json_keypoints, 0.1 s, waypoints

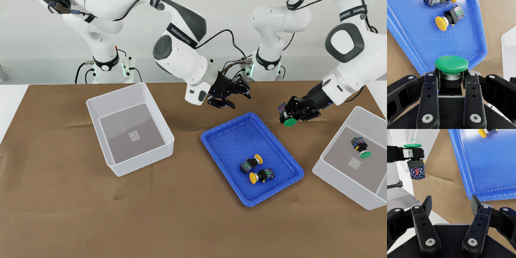R 465 166 213, -6 72 -69, 3 -69 -72, 64. L 527 317 182, 4 -55 -83, 4 -83 55, 31. Camera 1035 -26 874, -57 3 -82, 3 100 2
{"right": {"points": [472.6, 79.6, 295.5, 464.2, 195.1, 243.2, 466.4, 137.4, 182.5]}, "left": {"points": [522.3, 383.1, 282.5, 528.2, 296.0, 196.4, 526.1, 338.2, 168.5]}}

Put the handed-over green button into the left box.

{"right": {"points": [467.0, 65.4, 303.7, 458.2, 179.9, 249.1, 462.5, 121.2, 189.5]}, "left": {"points": [549.4, 418.8, 291.1, 551.2, 353.3, 190.1, 550.9, 371.1, 180.5]}}
